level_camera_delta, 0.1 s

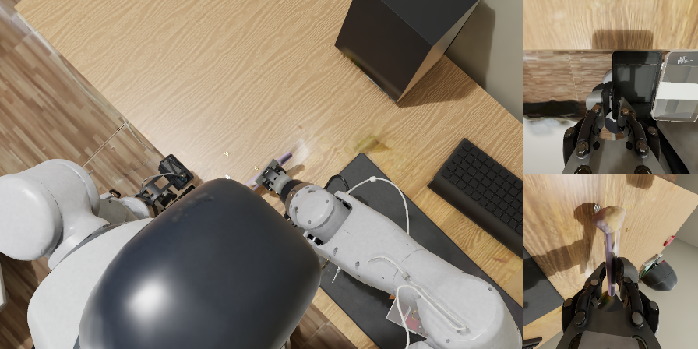R 13 1205 203, -42 78 46, -66 -61 44, 18. L -199 1282 146, 25 93 25, 72 -1 -70, 1. Camera 1275, 0 99 17, 100 0 0

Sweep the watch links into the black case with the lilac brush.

R511509518501498499482 L500500500500500500499
